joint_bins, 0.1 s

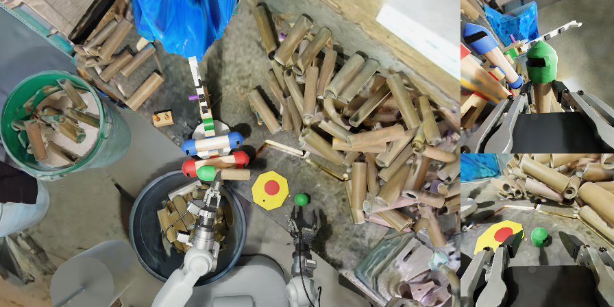R joints -100 77 29 122 20 -18 21, 394 -285 85, 85 -19 -49, -22 -98 -1, 76. L joints 66 -71 4 -112 -84 -22 -10, 537 37 266, 96 -27 4, -11 -24 97, 34. Camera 518 -3 1321, 8 0 -100, -2 -100 0

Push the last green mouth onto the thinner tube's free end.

133 127 126 119 129 132 128 194 128 128 128 128 128 128 128 0
